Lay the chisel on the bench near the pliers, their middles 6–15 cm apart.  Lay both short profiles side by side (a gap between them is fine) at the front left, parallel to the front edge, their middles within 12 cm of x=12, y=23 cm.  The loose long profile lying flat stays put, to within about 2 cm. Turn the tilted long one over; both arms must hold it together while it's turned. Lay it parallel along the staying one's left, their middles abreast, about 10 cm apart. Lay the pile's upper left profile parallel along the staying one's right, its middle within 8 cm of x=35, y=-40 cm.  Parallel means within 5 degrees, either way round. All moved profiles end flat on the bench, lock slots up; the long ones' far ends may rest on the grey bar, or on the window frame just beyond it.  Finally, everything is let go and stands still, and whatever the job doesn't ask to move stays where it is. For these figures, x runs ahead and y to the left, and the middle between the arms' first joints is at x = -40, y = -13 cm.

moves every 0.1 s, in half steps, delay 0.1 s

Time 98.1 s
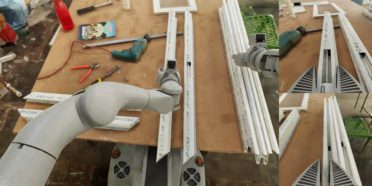C559 R607684411507569572600500490021e596618269 L526700407507559581599503489051e476589297

R500502500500500500489 L502500500500500500513
R500502498500498500489 L498504498
R500502498500498500489 L498504498
L500504496
L500504496
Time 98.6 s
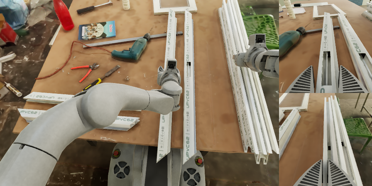C559 R607685411506570572600500491011e596618269 L526700407506558581599504489063e476589297

L500492496
L499478494
L496466498
L496462502
L496466504
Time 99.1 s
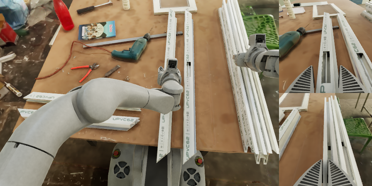C559 R607685411506569572600501491011e596618269 L526697405507559581599504489063e475585298

R500494498 L494468503
R500486498 L492466499
R500480502 L492464499
R500476504 L492464499
R501468508 L492464499
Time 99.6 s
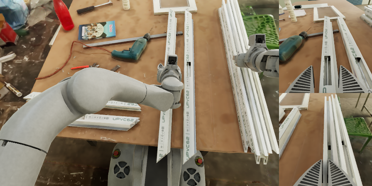C559 R607685410506570571600500492011e596617269 L525691404507559581599504489063e473579300

R501464510 L490464499502500498500
R501460512 L490464501
R501468512 L492476503
R503468512 L490478501502502500500
R501464512 L483476496
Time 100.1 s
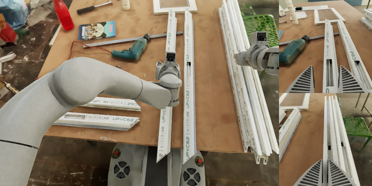C559 R607682409506571570600499492011e597616269 L523684403507559581599504489063e470572301

R501460512 L479472496502502498500
R501460512 L479472496
R501460512 L477472496500502498500
R501460512 L479472496
R501460512 L477470496502502500500e488464497
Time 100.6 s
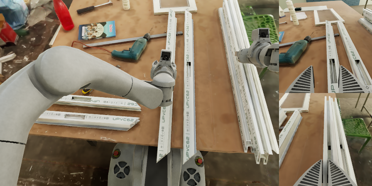C559 R607678409506571570600499492011e598615269 L519679400510559580599503486063e464565302

R501466510 L486478499e498474496
R501472510 L490478499502502498500
R501478510 L485480492
R501480510 L477478494500502498500
R501480510 L477474494502504498500
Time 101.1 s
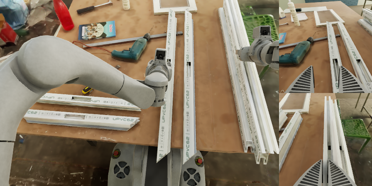C559 R607675409506571570600500492011e598614270 L515676397511560580599503484063e460558302

R501484508 L475474495
R501490506 L477476494500502498500
R500492504 L479476494500504498500
R500496502 L484482498
L485482496
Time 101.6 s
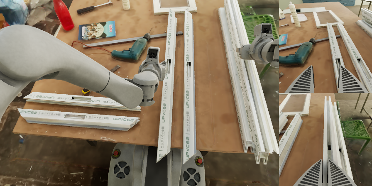C559 R607673410506570571600500491011e599614270 L509671395514560579598502481063e453552302

L483480494502502500500
L479476494502504500500
L477476494
L477476492500502498500
L479476492500504498500
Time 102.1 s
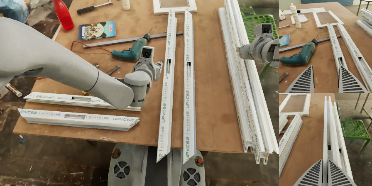C559 R607673410506570571600500491011e599614270 L504668392516560578598502478063e449548301

L481476494
L485482496
L487486495500502498500
L487486495
L485486496502502500500
